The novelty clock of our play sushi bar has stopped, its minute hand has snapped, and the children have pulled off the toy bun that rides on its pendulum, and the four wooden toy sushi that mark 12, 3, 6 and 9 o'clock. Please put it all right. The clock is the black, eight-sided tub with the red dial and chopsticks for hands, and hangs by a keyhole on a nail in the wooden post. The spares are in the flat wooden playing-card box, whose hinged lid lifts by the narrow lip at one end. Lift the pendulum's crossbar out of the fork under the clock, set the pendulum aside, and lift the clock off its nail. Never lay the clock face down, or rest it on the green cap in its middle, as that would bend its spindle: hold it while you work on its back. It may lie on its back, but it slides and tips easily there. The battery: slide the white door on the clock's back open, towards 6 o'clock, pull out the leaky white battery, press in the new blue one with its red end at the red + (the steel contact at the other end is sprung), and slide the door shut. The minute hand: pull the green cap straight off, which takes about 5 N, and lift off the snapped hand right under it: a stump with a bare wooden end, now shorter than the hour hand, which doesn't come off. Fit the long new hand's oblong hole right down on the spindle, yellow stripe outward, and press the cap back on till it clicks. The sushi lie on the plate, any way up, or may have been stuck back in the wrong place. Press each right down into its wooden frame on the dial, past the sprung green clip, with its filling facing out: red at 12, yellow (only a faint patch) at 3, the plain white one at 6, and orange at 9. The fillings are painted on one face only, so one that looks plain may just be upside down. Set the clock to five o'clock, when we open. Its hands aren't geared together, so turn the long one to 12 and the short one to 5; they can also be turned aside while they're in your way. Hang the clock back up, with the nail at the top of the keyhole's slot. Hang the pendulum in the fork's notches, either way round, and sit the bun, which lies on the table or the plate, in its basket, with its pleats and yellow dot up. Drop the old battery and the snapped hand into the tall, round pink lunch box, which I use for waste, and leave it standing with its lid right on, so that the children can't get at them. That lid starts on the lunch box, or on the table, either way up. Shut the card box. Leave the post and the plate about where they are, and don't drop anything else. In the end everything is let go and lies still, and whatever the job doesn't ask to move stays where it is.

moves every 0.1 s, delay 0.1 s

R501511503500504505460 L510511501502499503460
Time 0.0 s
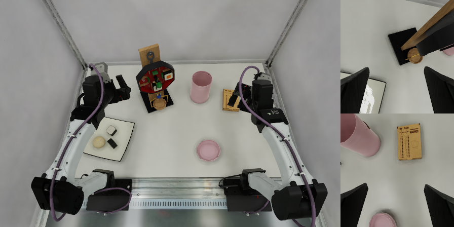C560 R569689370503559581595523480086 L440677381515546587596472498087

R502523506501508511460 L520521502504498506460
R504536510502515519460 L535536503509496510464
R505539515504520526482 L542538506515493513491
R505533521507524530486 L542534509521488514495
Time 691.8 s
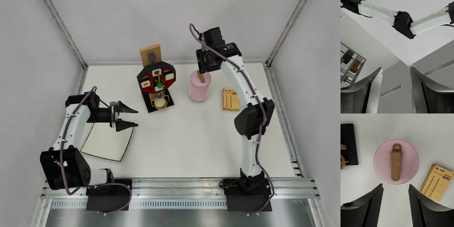C560 R534686412483579559596500527037 L464669340598518506508432573044

hold
hold
hold
hold
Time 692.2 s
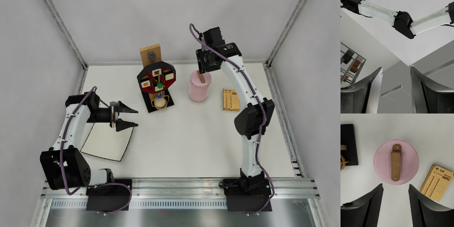C560 R534686412483579559596500527037 L464669340598518506508432573044

done
